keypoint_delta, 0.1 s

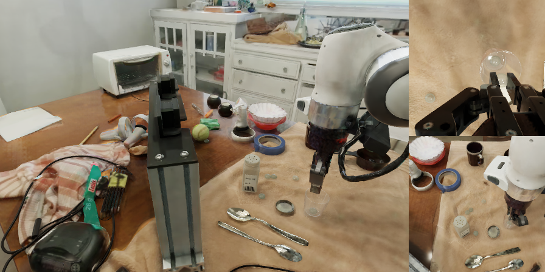R 259 400 445, 3 100 -3, -53 -1 -85, 17. Camera 491, -1 51 86, 100 1 0

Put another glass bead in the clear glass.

R509498491485500493502501521
